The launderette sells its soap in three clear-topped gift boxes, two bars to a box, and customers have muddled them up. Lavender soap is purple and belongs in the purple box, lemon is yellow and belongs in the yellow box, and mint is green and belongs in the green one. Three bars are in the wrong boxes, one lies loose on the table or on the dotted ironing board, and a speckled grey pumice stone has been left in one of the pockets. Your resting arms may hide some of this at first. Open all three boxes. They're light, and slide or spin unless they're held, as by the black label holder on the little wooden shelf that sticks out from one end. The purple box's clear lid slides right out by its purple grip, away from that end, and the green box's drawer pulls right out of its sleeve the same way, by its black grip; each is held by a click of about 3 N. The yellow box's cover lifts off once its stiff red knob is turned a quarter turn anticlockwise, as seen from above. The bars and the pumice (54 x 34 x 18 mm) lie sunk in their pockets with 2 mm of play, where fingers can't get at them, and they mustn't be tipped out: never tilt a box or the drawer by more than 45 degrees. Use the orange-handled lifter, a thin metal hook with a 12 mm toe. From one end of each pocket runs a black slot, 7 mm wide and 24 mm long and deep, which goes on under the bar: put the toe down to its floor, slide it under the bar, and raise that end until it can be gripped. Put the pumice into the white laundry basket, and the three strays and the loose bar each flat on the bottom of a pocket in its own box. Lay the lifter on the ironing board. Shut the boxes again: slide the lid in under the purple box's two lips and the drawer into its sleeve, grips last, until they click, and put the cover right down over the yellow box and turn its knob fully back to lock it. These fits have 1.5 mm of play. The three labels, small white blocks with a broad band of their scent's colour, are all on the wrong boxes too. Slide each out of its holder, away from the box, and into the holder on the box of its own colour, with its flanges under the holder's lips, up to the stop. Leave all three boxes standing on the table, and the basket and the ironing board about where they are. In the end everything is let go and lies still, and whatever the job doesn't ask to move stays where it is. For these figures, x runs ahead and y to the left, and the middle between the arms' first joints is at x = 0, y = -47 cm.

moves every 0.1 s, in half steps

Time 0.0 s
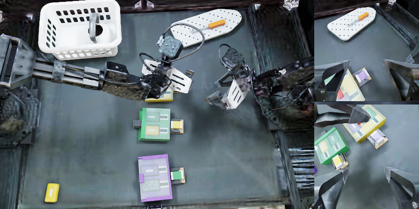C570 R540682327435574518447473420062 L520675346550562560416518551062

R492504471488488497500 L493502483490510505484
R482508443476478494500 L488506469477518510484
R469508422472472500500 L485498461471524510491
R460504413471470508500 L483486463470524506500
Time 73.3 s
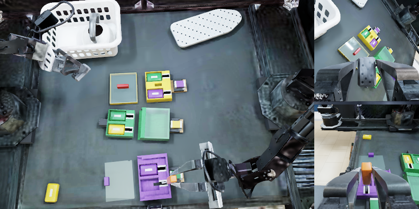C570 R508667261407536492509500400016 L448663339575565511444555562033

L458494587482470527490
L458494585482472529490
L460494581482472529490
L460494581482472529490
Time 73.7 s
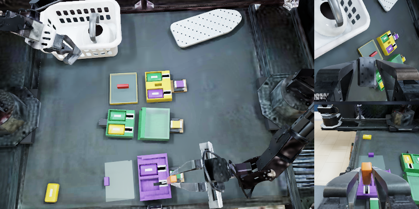C570 R508667261407536492509500400016 L439663354559580515423550540033

L460494581482474529490
L458494581482474531490
L458492581482474531490
L460492579482474531490
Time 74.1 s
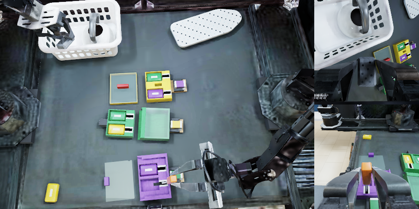C570 R508667261407536492509500400016 L432663366541591512410538522033

L458494577484474533490
L458494577484474533490
L458494579486474533490
L456494579486474533490
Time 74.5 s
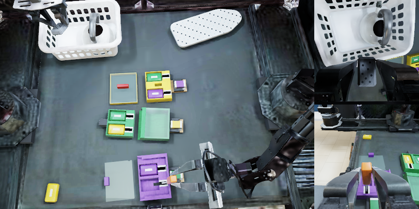C570 R508667261407536492509500400016 L426664376523597507403522506033

L459498571487474535490
L464502562487476535490
L471520548492484526490
L479538541497492512490
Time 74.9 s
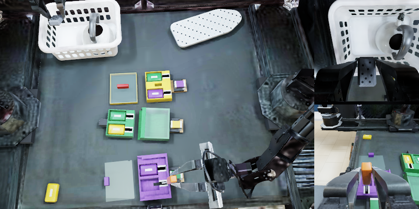C570 R508667261407536492509500400016 L421667386502600500400502492033

L486526529500496504490
L491510519
L491502509
L493498508
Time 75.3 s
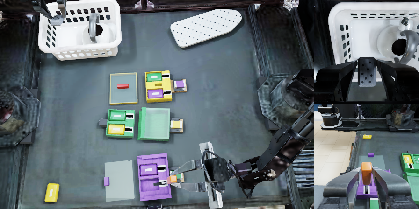C570 R508667261407536492509500400016 L420670388501600499400501491033

L493498510
L495498508
L498496506
L500494504
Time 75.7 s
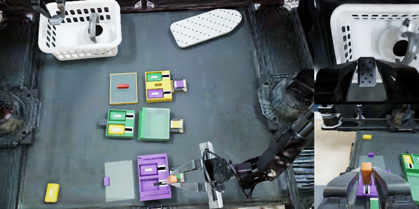C570 R508667261407536492509500400016 L419670389501600499400501490033

hold
hold
hold
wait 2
L498526502
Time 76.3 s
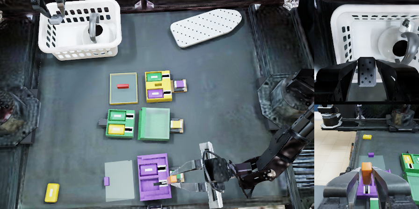C570 R508667261407536492509500400016 L419669389501600500400501490033

L496552504502498500490
L496572502
L494582496
L494582494
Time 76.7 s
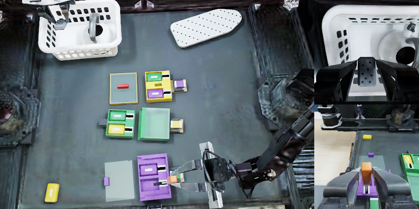C570 R508667261407536492509500400016 L419680391502600502401502490033

L495582492
L495556490
L495550492
L495548492
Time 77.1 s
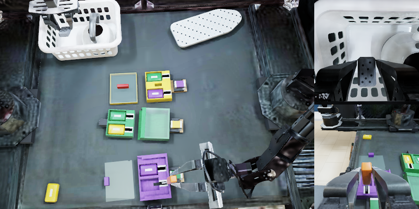C570 R508667261407536492509500400016 L419688391502600502401502490033

L495550490
L495540490
L495534490
L497530488
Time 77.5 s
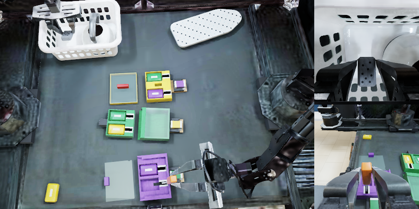C570 R508667261407536492509500400016 L419694391502600502401502490033

L495530488
L495522488
L495522490
L495522488
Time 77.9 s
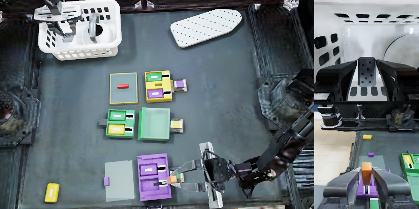C570 R508667261407536492509500400016 L419697391502600502401502490033

L495524488
L495522488
L495518488
L495512488
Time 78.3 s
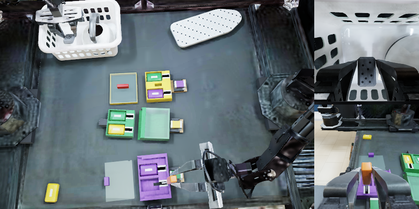C570 R508667261407536492509500400016 L419699391502600502401502490033

L495510488
L495510488
L495510488
L497506492
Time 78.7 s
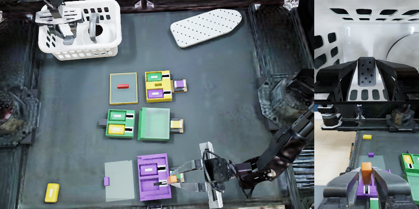C570 R508667261407536492509500400016 L419700390501600501401501490033

L498504494
L498502496
hold
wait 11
R501480518500500494490 L502500500500500500514
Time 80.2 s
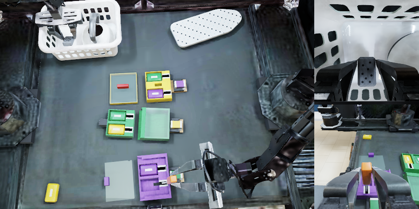C570 R508666261407537492509501400016 L419701390501600501401501490033

R504464534503498486490 L500500500502500500512
R501466572502498474490 L500462500500500500510
R499484602501500464490 L502424500
R501496624494500466490 L504392504
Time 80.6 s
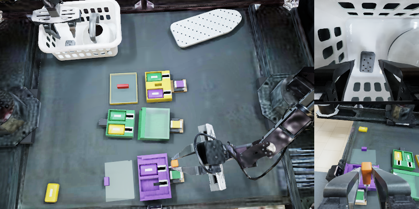C570 R509662273415551490514505401016 L418695388500600498401499490043

R505500633486498469490 L507380511
R505500635481498485490 L507380509
R503498633478502498490 L507380509
R505500631481504511490 L514384503
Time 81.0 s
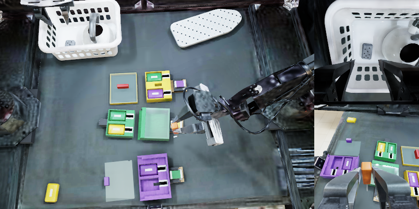C570 R510662294420558486517499401016 L418678389500600499401499490043

R505500629483506515490 L520390497506502498500
R505498631489510519490 L541426483524518498500
R505500631492510522490 L558460470542534499500
R505502629498516528490 L575488457548548497500
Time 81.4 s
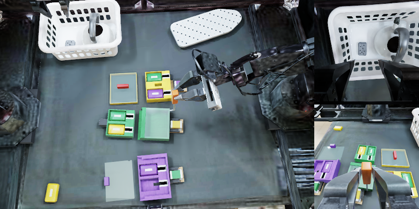C570 R511662320412546487513497401016 L424666385501599513400501501043

R505504625502520532490 L580504449546554497500
R502522590498518524490 L580510447545556493500
R500542562497514514490 L582510446543556491500
R500534530496508506490 L584510446541558487500
